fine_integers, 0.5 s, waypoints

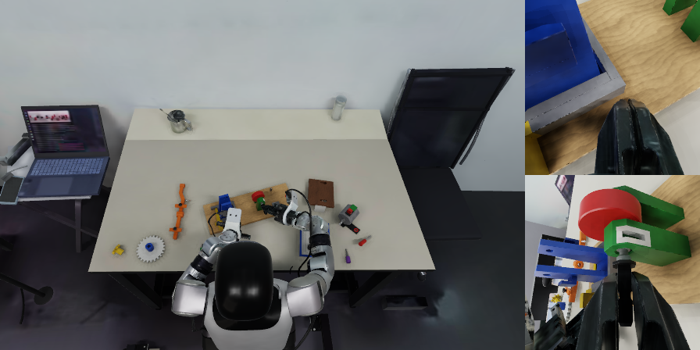R 367 -52 70, 50 79 -37, 14 -49 -86, 9. L 333 46 24, 76 -18 -62, -22 -98 1, 0. Camera -180 -18 1068, 57 -2 -82, 0 -100 2
36685,-5216,6985,-19898,1751,-6247,850,33264,4635,2388,27221,-2934,13096,0

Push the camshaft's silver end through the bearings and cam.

37221,-5218,7117,-19909,1637,-6194,0,32462,4808,1135,27633,-3205,12527,0
